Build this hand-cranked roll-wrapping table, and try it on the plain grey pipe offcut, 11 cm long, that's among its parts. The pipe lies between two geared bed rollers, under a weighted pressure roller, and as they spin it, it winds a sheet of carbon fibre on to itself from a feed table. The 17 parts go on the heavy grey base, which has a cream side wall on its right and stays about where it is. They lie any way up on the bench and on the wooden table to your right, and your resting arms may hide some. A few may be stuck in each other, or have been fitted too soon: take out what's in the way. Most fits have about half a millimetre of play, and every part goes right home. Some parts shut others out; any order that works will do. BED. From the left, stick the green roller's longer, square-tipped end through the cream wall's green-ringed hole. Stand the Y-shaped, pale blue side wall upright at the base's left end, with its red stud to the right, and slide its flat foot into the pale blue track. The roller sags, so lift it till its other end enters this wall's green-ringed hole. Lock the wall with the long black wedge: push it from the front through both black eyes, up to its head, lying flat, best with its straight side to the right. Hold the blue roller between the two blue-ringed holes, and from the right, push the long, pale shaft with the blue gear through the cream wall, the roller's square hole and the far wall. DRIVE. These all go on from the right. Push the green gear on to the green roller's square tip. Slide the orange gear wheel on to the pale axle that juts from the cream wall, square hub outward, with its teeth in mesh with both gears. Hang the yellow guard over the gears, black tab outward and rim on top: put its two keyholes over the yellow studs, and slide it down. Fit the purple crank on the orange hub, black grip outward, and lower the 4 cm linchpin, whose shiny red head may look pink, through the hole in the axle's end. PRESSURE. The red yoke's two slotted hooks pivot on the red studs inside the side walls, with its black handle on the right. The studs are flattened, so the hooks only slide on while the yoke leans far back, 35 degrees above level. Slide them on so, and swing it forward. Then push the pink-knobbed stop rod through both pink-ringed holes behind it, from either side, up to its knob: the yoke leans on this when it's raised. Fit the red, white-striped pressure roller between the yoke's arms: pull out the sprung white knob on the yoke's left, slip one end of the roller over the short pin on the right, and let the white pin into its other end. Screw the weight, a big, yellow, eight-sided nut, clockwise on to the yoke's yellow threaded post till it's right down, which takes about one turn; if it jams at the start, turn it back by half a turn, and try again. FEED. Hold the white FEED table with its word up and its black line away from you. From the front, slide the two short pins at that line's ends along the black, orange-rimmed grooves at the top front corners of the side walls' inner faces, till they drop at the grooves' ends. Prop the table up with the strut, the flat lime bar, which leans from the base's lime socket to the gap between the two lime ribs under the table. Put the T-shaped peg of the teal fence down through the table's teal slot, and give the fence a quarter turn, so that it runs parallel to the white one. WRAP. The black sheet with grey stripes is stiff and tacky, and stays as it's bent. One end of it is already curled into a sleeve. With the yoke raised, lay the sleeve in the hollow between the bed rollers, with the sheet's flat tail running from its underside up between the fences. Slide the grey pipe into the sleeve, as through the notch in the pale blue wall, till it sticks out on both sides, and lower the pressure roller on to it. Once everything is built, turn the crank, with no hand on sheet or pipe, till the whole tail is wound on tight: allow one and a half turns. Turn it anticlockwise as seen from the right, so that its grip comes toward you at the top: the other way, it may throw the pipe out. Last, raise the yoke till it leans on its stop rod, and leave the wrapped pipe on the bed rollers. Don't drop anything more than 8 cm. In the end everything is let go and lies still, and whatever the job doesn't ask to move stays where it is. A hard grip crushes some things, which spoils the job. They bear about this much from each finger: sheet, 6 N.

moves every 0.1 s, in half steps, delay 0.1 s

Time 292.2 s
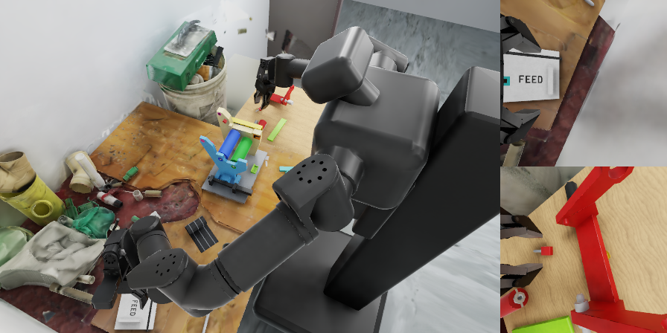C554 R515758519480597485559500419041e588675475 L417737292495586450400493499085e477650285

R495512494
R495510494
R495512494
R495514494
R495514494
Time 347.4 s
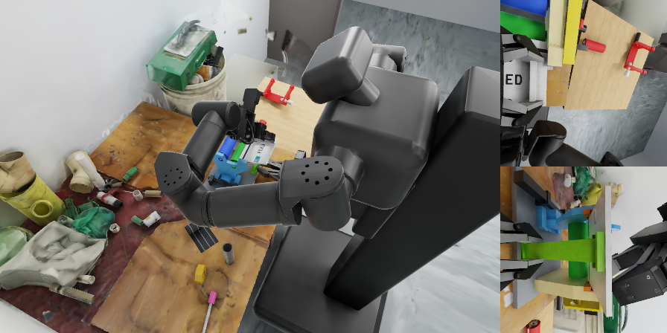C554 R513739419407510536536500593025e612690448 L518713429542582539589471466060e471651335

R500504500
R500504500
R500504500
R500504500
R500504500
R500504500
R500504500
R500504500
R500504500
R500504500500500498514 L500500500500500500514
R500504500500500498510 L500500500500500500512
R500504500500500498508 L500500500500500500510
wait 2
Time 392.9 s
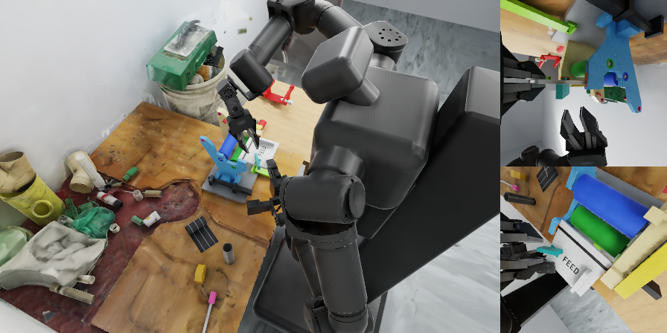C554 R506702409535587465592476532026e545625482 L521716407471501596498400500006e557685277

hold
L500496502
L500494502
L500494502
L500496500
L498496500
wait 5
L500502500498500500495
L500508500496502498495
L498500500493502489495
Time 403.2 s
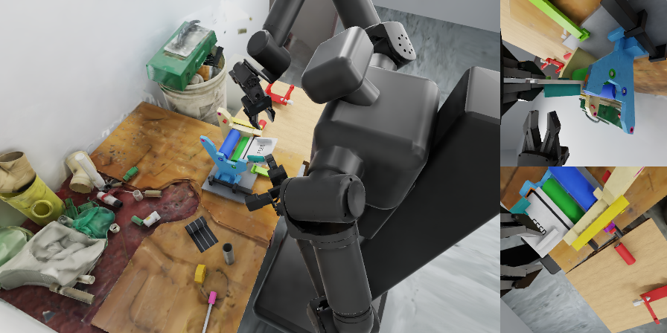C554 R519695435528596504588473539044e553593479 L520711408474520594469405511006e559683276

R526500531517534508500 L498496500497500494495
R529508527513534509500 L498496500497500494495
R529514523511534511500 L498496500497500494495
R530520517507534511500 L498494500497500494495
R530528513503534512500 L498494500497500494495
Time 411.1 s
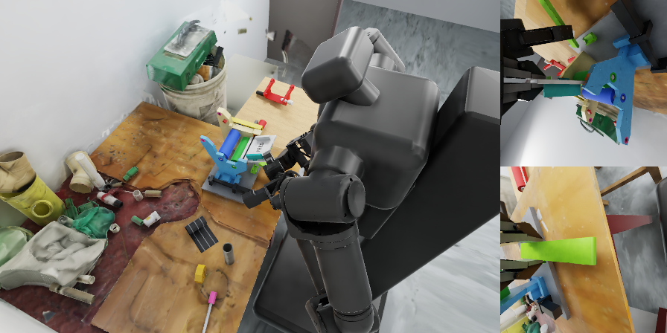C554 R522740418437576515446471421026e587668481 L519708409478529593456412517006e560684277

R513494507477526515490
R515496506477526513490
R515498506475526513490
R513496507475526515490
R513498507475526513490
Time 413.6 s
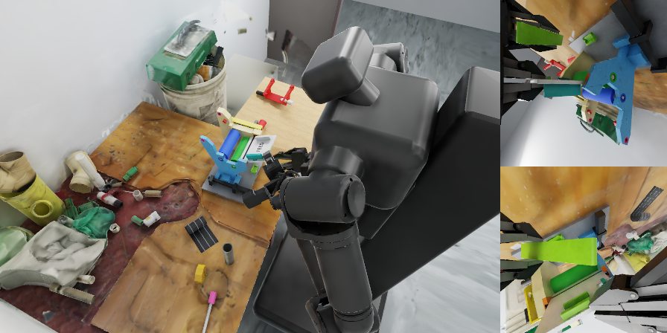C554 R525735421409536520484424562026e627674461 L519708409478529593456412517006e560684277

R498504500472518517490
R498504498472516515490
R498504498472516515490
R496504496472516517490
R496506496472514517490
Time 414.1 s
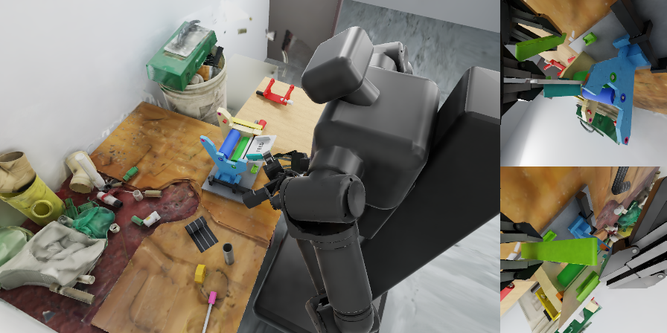C554 R524735420407527526506443582026e629676456 L519708409478529593456412517006e560684277

R496506496470514517490
R494506497470514517490
R493508495470512517490
R493506495472512517490e500520462
R492506497472514517490e497522458
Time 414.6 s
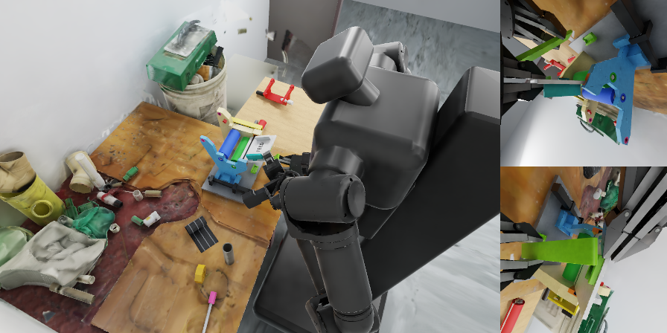C554 R522735418406518530524470592026e628680449 L519708409478529593456412517006e560684277

R493508495470514517490
R490508497470514517490
R484506498470514517490
R480504498483508510490
R478504500494502503490
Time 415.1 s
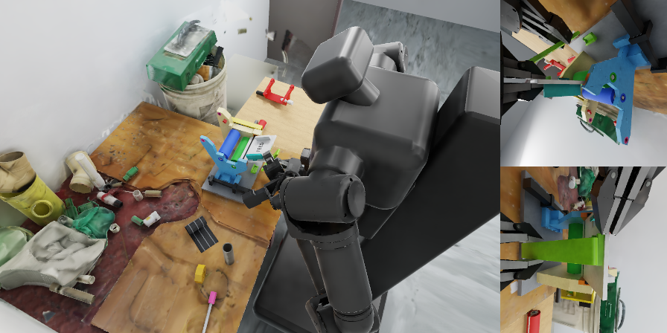C554 R518736418408513537537498593026e626686441 L519708409478529593456412517006e560684277

R480502504
R484502504
R486502504498500502490
R486502504
R486502504
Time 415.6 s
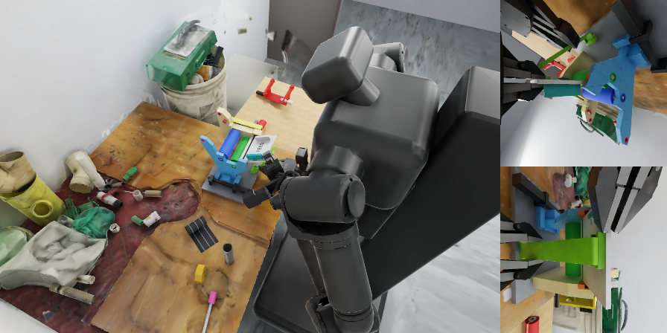C554 R514736419408512536537500593026e623687440 L519708409478529593456412517006e560684277

R488500501
R494502501
hold
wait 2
R494504501498498498490
R490506501
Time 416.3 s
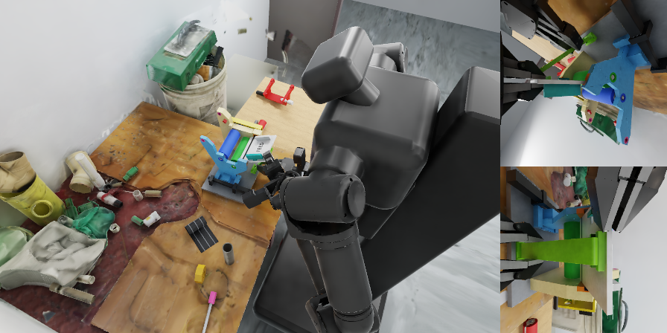C554 R513736419408513536536500593026e622688440 L519708409477529593456412517006e560684277

R492502503500498498490
R494502503
R496502502
hold
hold
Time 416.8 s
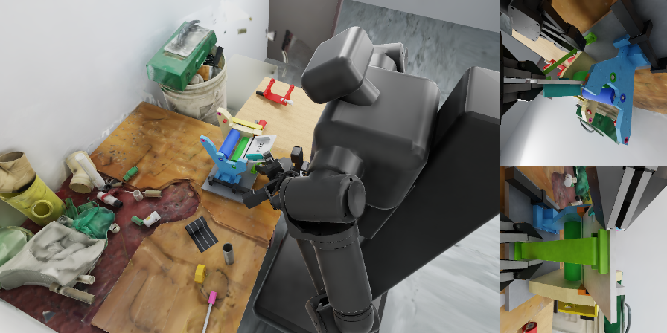C554 R511737419407514535535500594026e622688440 L519708409477529593456412517006e560684277

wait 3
R500504500
R500506500
R500506500
R500506500
R500508500
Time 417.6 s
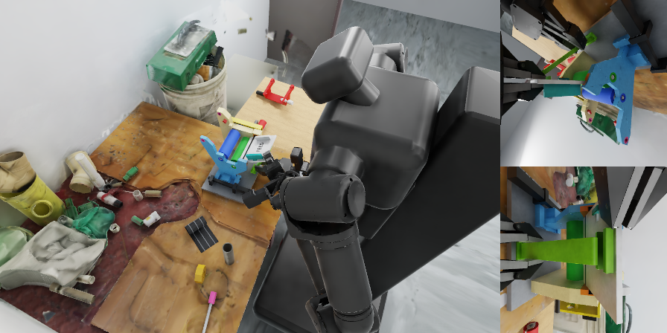C554 R511738420407514535535500594026e621688440 L519708409477529593456412517006e560684277

R500504500
hold
hold
hold
L502506500503500508495
L504510500506500513495
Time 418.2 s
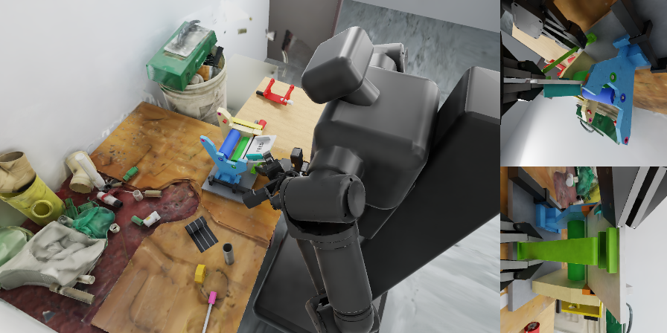C554 R511739420407514535535500594026e621689440 L519708409477528593457411516006e560684277

L506512499504500514495
L504510502503500510495
L504510500503500510495
L504510500503500512495
L504510500503500510495
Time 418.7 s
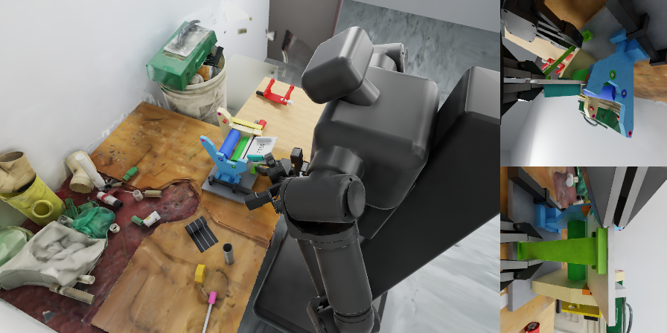C554 R511739420407514535535500594026e621689440 L520710409474522594467406513006e559684276

L502510500503500510495
L502506500503500506495
L500504502
hold
hold
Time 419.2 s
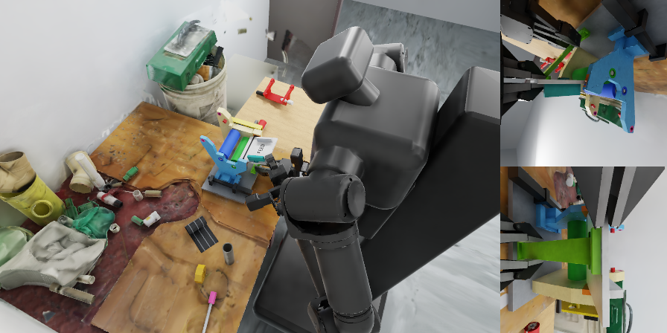C554 R511739420407514535535500594026e621689440 L520711409473519594471405511006e559683276

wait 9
R500502500500500500514 L500504500498502500514
R500502500500500500510 L500504500498502500513
R500500500500500500508 L500502502500500502510
L498494502
L500496502
L500496502
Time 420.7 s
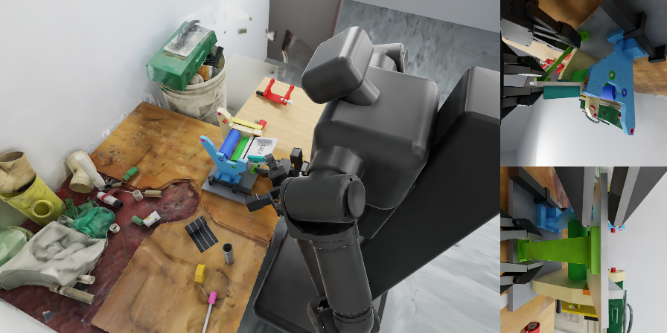C554 R511739420407514535535500594034e622688440 L521712409473519594472405512018e559683275

L500496502
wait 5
R521498492 L503498492
R542494483 L508496485
R552494494501498490536 L509498477498502498500
R547490507502498484536 L509498475500504498500
R540484532504496477524 L502498462502514500500
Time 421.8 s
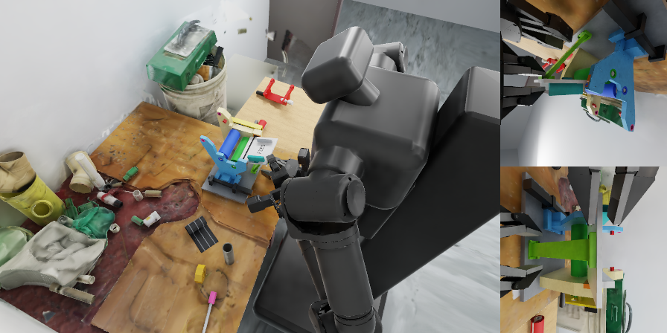C554 R520737418408519534534497594064e626683445 L522710405474519595471405511018e557680271

R533484545503492470507 L498500448504522498500
R528480553504490467500 L479502436500518498527
R526478549505490469500 L468502433496514496527
R515484528504494483500 L479502458496508498518
R511488523503496488500 L474502463488500499500
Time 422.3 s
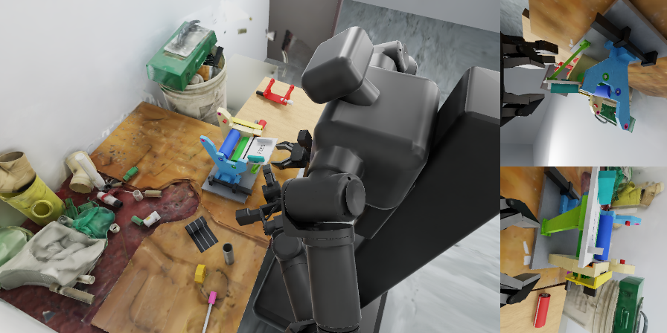C554 R526733429413540529526487596070e632669461 L518710392488519597470406514044e544670259

R517494528502494482500 L464500452481496494500
R516486536506494479500 L453502441479494494500e480444464
R510490521505496487500e501468526 L469502461486496498500e494464479
R511488523503496488500e501468524 L469502461486496498500
R517494530502496480500 L460502450481494494500
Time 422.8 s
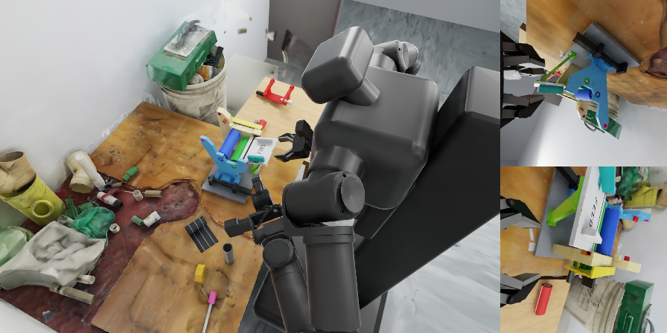C554 R531732435419553526520482596070e631660470 L510710381485533593464410526044e538660253

R516488536504494479500 L453502441477492494500
R509490525503496488500 L471502461486496498500
R510490531504498485500 L470504465483494496500
R519494542504498477500 L457506455477490491500
R513488541504496479500 L459502456479490494500
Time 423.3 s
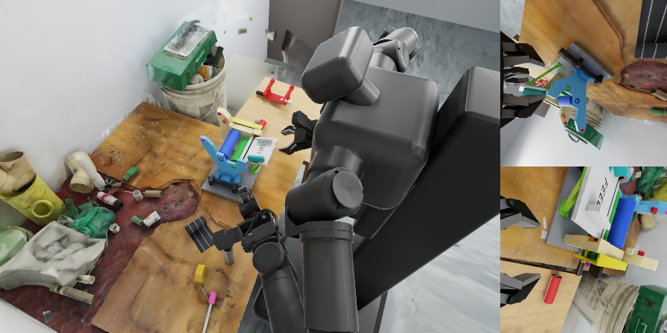C554 R535730443429566525513478597070e627648480 L499711370480550585457418538044e534650248

R514490551503498475500 L455504459477488494500e522492496
R515490565503502472500 L449510455473482489500e522506500
R503490548506500483500 L461502474483488496500
R501494548504502483500 L466500480483488496500
R511502561501508474500 L456508471475482491500
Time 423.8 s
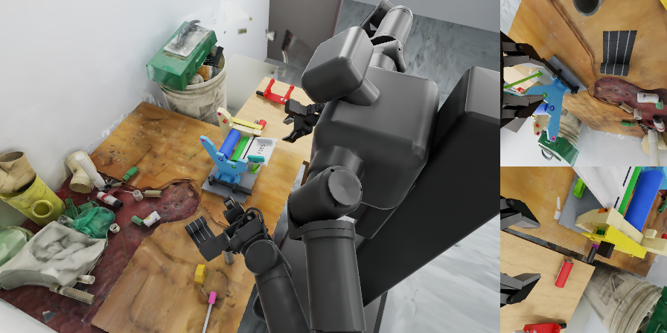C554 R539730454445580525509476597070e618634488 L489713360475567570446430547044e534648247

R500494552504504483500 L468502483485490496500
R496498553504506485500 L472502483485490496500e493520509
R505508566501512476500 L464510468477484491500e483528512
R494502557502510486500 L470500481485488494500
R488502558503514488500 L473502477483488494500
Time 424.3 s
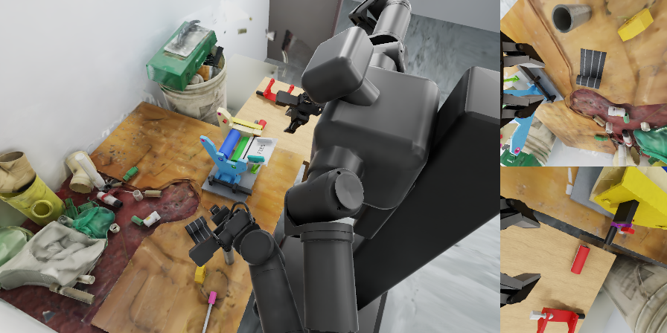C554 R540730469462588530512473595070e615630490 L480714354471579554436442551044e530652249

R497514565500520480500 L468510461475484491500
R488506556501516490500 L475504475483490494500
R486506556501516490500 L476502468483490494500e487514510
R495514565500520482500 L472510449477484489500e483514510
R486508552501518490500 L474506465485486494500
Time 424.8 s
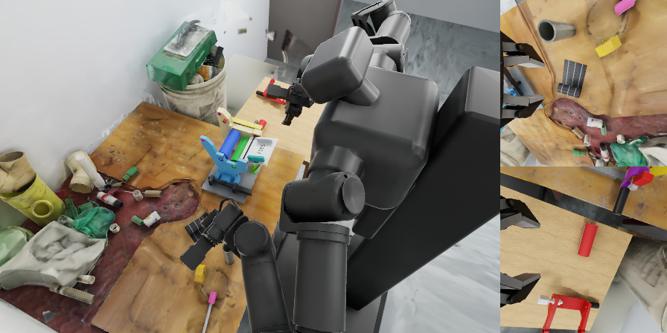C554 R541735482483593533522471593070e615640488 L474717343474590534424459551044e524655252

R486506554501518490500 L480508462483488494500
R493514563500520484500 L482516444475484489500
R490510551501516490500 L481510458481488492500
R489510549501518488500 L487514459483488492500e483502506
R495514563500522482500 L494522442477482489500e479498506
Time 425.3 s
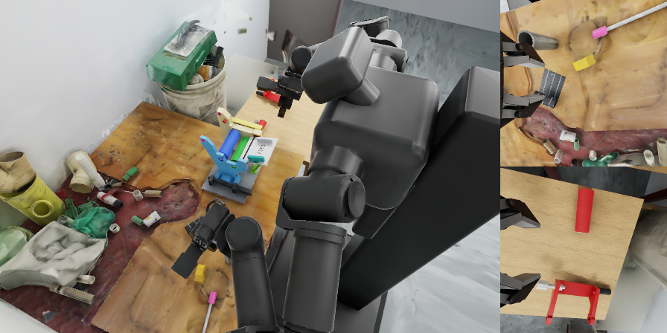C554 R540737495499594535532467589070e609653486 L470719333478596516416473547044e518655253

R489510549499516488500 L495518456483486492500
R489508549499516488500 L502522460483486492500
R495514561498520482500 L510532443479480488500
R493510549501516488500 L507526459485486492500e474486505
R491508545501516488500 L512526460485488492500e472486505
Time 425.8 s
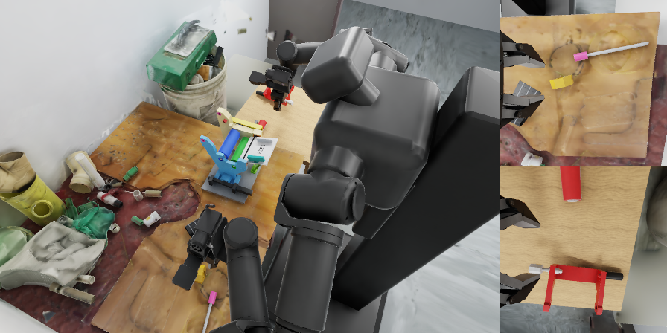C554 R539741509517593533541463583070e597660485 L471726321486599497408487537044e514656255

R495512547498516484500e437492509 L513528454483486490500
R493510547498516486500e435484511 L515532456483484490500
R494500535501510494500 L507518475491490495500
R494502523500508496500 L508516481494494497500e484492504
R498506522501508492500 L507516477492492497500e480490504
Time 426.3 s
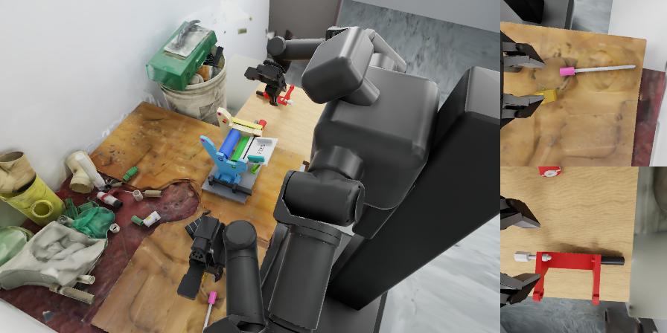C554 R539743518530591529546460579070e585659486 L474731313492599486404496528044e510656257

R496504523501508492500e460484504 L507514475491492495500
R496502519499506494500e465478508 L506512479491494495500
R498498522502504496500 L504510481494494497500
R498500516502504496500 L505510487496496496500
R497502510 L505508489496496496500e486492504
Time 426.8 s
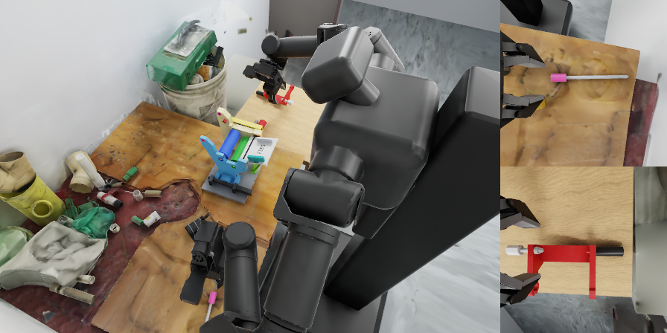C554 R538745522536589527548457576070e577657487 L475734308496598480403501523044e508655258

R499500510500504496500 L503508490496496498500e482492504
R499500510 L499504488496496498500
R497502510500504498500e476484503 L503504488496496498500
R499500506e484484504 L501504490
R503494508 L501502494
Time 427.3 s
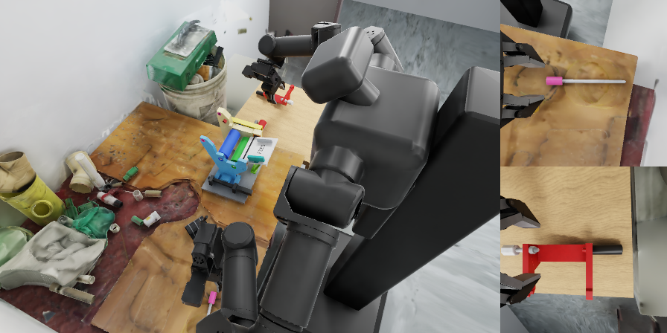C554 R538745524538589526550457575070e573656486 L476736307498597478402503520044e506655258

R502496504
hold
hold
R509520509500500500486 L499524492500500498493
R518538514500498502486 L499544488500500498493
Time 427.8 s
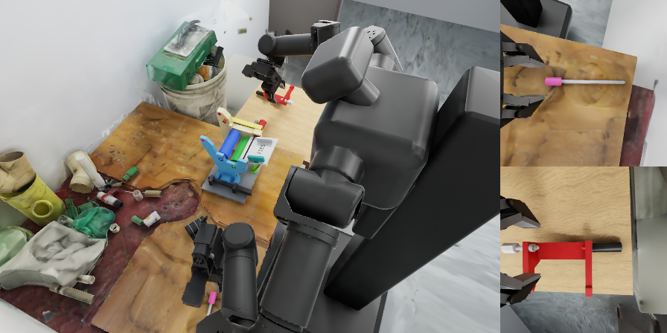C554 R538746525538589526550456575066e572656486 L476737306498597478402503520043e507655258

R515536510500498500491 L503540488498498498495
R515532506 L503532490
R509528505 L501530492
R509522505 L501528494
R506518503 L499522494
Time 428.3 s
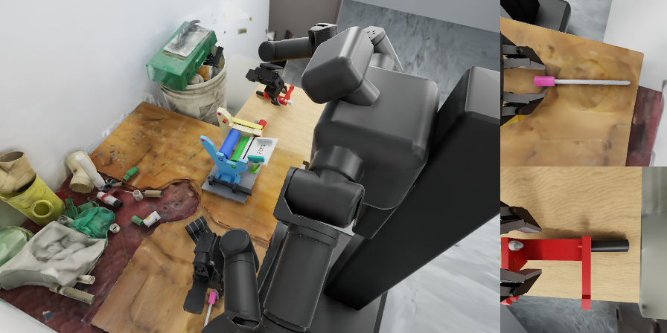C554 R542754528538589527549456575057e571657485 L476746304499597477402504519038e509658259

R504514504 L500516496e498498500
R502510502 L502510496e496496500
R502508502 L498508496
R502510502 L499510494
R502512502 L500512496
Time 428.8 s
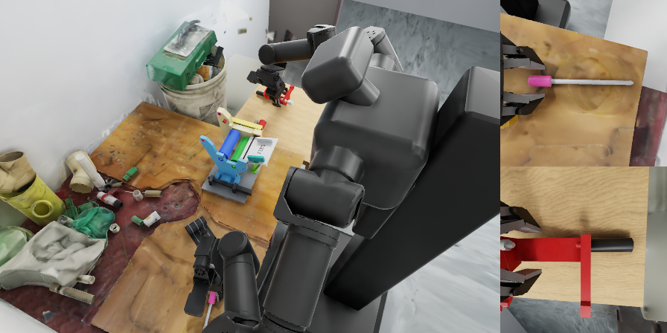C554 R543757528538589527549456575057e570658484 L476749303499597477402503519038e509659259

R502512502 L502514496
R502508500 L500510498
L502504500
hold
hold
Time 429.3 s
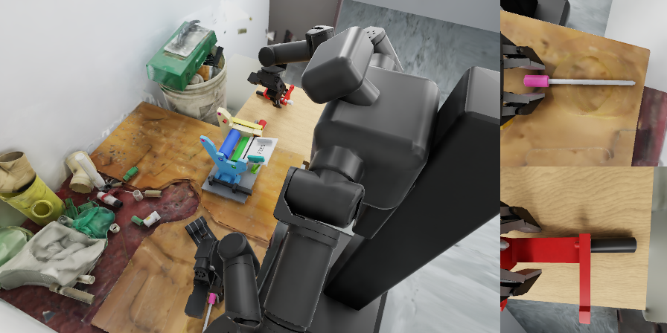C554 R544759529538589527549456575057e569659484 L476751303499597477402504519038e510660259

hold
R500500500500500502460 L500500500500500500462
R500500500500500502460 L500500500500500500462
R502498502500500500460 L500500500500500500475
R500500500500500500467 L500500500500500500484
R498500500500500500467 L500500500500500500484
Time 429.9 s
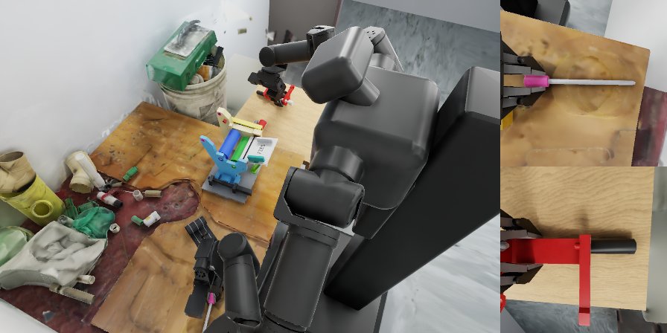C554 R544759529537589527549457575035e570659484 L476751303499597477402504519018e509660259

R498500500500500500466 L500500500500500500484
hold
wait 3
R500478500 L498462502500506502490
R500458500 L496422504501510506490
R500448502500502502490 L489424513502520514490
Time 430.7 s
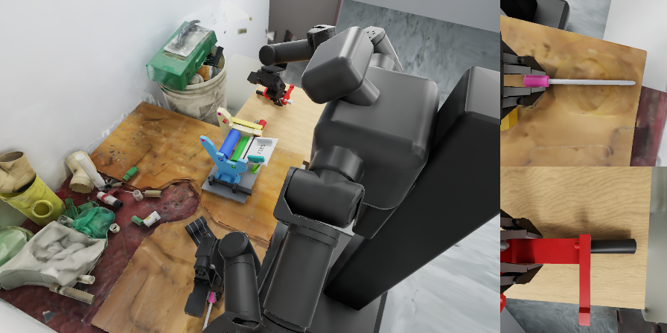C554 R543755528537589526549457575035e572657485 L476743303497597477403502522018e509656258

R498450498498502504490 L488446521502530520490
R489452493497502508490 L494466523502534520490
R483452490497504510490 L494474521500534520490
R474452483495506513490 L496478521500534518490
R470454479494508517490 L496480521500534518490
